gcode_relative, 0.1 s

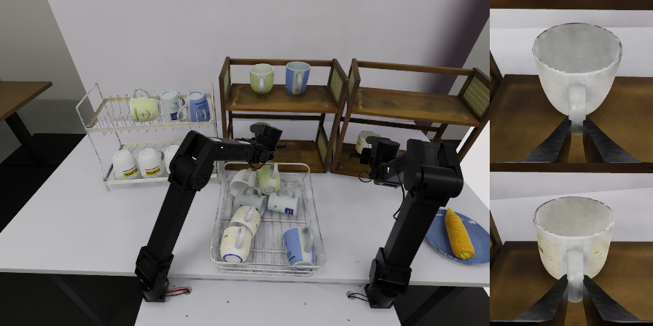R 483 -409 82, 92 -20 -33, -21 -98 1, 13. L 522 5 91, 90 0 -44, 0 -100 -1, 13. Camera -322 50 704, 76 2 -65, 2 -100 0

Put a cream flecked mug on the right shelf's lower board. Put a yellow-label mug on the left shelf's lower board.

T1 G91 G1 X-0.1 Y-0.2 Z-2.3 A0.0 B0.0 C0.0 S0.0
T2 G91 G1 X0.3 Y0.0 Z-1.7 A0.0 B0.0 C0.0 S0.0
